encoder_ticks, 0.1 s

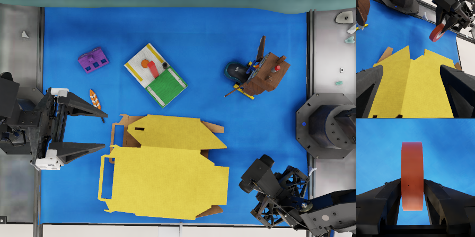R joints 36 -10 38 3 60 74, -171 -252 111, -3 -1 -100, 78 -63 -2, 20. L joints -3 -47 62 -7 -1 -18, -14 155 276, -4 -96 -26, -92 -7 40, 59. Camera 3 -3 722, 2 0 -100, 2 -100 0
2460,1939,2484,2085,2733,2889,20,2013,1514,2750,1971,2042,1849,59

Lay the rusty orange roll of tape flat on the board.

2375,1892,2483,2117,2706,2854,0,2012,1554,2702,1943,2090,1786,58
